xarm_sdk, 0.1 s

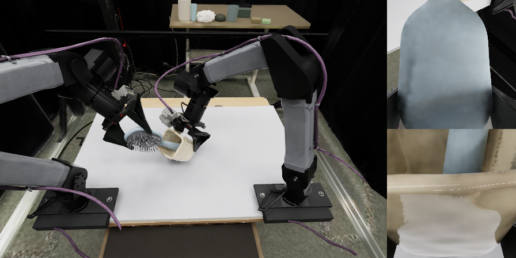R 186 0 56, -45 43 -79, 74 67 -5, 81. L 102 127 181, -9 -68 -73, 17 -73 66, 71. Camera -255 -1 572, 70 -4 -71, -4 -100 2
right.set_servo_cartesian([185.9, -0.2, 56.1, -176.2, -38.1, 130.0])
right.set_gripper_position(792)
left.set_servo_cartesian([101.5, 127.3, 180.6, 138.1, 10.5, 4.0])
left.set_gripper_position(696)

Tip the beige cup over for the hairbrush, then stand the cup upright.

right.set_servo_cartesian([166.5, 17.6, 82.1, -178.2, -51.0, 125.3])
right.set_gripper_position(588)
left.set_servo_cartesian([103.6, 122.0, 205.5, 135.6, 21.5, 5.2])
left.set_gripper_position(489)
